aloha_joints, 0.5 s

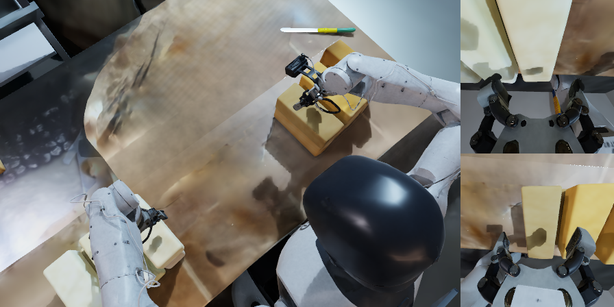R joints 55 -22 -39 -109 15 31 71, 436 -331 234, 33 4 -94, 9 -100 -1, 119. L joints -59 -50 65 -88 -51 19 -77, 401 331 232, -16 -1 -99, 7 -100 0, 120. Camera 158 218 1257, 26 -21 -94, -62 -78 0
[-1.025, -0.878, 1.134, -1.538, -0.889, 0.338, -1.340, 1.00, 0.959, -0.383, -0.680, -1.903, 0.269, 0.540, 1.241, 0.99]

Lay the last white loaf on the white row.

[-1.046, -0.903, 1.165, -1.531, -0.918, 0.319, -1.337, 1.00, 0.959, -0.383, -0.680, -1.903, 0.269, 0.540, 1.241, 1.00]
